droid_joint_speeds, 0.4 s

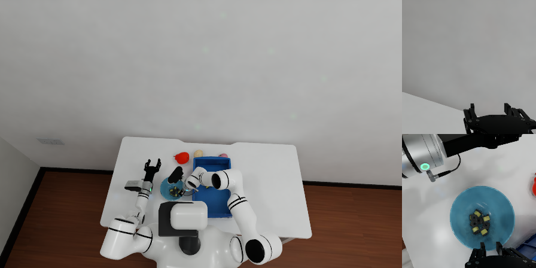R joints 107 112 -18 56 -41 20 0, 329 93 102, 13 26 -96, 89 -46 -1, 25. L joints -14 -120 118 19 -33 60 -27, 473 277 153, 100 -7 -6, -4 -93 36, 62. Camera -112 -36 1417, 53 4 -84, 8 -100 1

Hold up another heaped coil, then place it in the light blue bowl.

[0.27, -0.25, -0.40, 0.53, 0.25, -0.34, 0.74, 0.57, 0.00, 0.00, 0.00, 0.00, 0.00, 0.00, 0.00, 0.00]
